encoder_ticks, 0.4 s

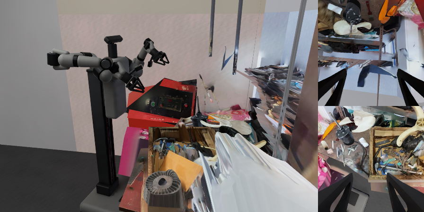R joints -152 98 -134 -129 97 34 0, 295 -214 377, 73 30 -62, 38 -92 0, 58. L joints 35 70 115 -141 24 -68 -89, 274 253 450, 79 -1 -61, -1 100 -3, 89. Camera 831 -1383 745, -33 88 -34, 94 35 0
319,3165,519,578,3146,2430,2048,58,2443,2844,3360,441,2319,1277,1036,89

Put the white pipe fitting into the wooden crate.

318,3165,519,578,3147,2430,2049,59,2414,2835,3305,455,2303,1303,1043,89
